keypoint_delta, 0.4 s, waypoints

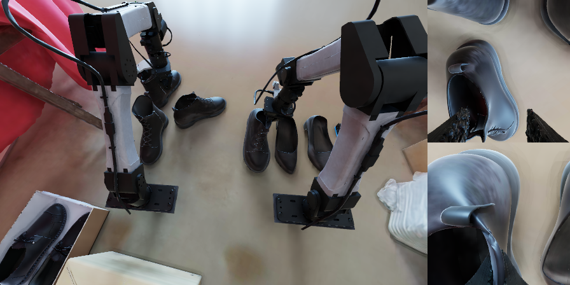R 192 602 399, -19 98 2, 97 19 -15, 5. L -212 529 536, 2 99 -10, -24 10 96, 46. Camera 719, -4 89 45, 100 4 0

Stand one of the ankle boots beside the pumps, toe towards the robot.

R499494501493498506483498508 L500500500501500496499500504
